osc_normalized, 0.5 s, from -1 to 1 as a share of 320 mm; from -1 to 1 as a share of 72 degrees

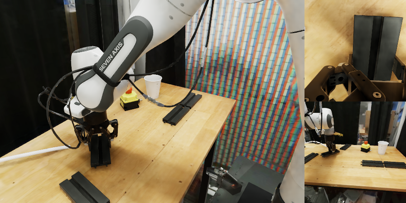R 579 140 20, -1 0 -100, -57 -82 1, 64. Camera 66 455 508, 57 -67 -47, -76 -65 0

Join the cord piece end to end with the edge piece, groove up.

[-0.002, -0.003, 0.022, 0.000, 0.000, 0.000, 0.00]
